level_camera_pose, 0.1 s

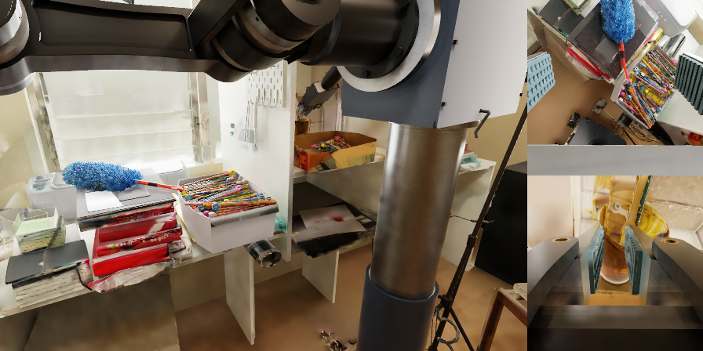R 159 157 1219, -25 55 79, 89 -19 42, 16. L -254 -100 553, -30 84 46, 37 -34 86, 84. Camera 517, 0 33 95, 100 0 0
R540539555475555579589481542016 L437475388470584546537466586084

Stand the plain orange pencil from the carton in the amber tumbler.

R538539547477564574586478546016
